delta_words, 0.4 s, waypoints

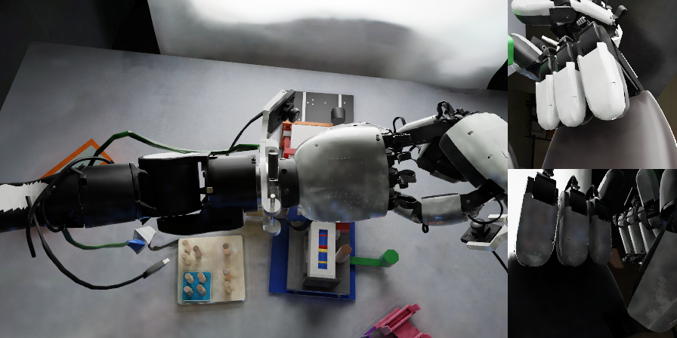R 164 482 206, -98 21 0, 4 21 -98, 35, tips 46 101 69, 50 40 74, 28 75 5, 41 72 -10, 52 72 -28. L 135 490 208, 49 87 -5, 87 -49 -7, 6, tips 36 -87 69, 37 -54 71, 22 -73 10, 36 -72 -4, 50 -71 -18. Camera 731, 0 91 41, 100 0 0

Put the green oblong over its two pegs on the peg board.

R left 24 down 19 away 4 tipleft 1 open 6t500500500i500500500 L right 0 close 6t500500500
